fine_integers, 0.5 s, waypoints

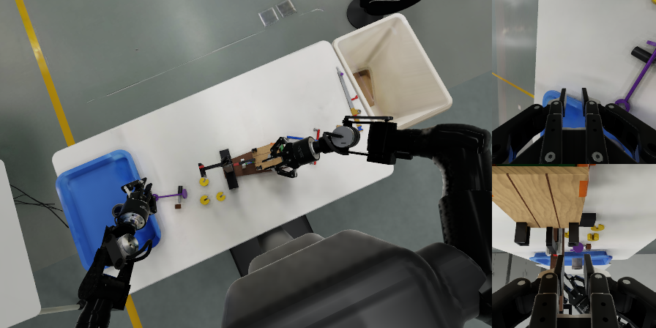R 302 -49 122, 6 79 -61, -100 7 0, 23. L 376 351 112, 65 -12 -75, -76 -18 -63, 25. Camera 235 51 926, 11 -4 -99, -33 -94 0
30194,-4921,12180,-16084,17188,7882,2292,37585,35106,11171,-19946,17389,-8629,2457

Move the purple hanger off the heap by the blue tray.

30225,-4897,12246,-16074,17186,7891,2352,31903,32236,7371,-19461,21581,-4322,2298
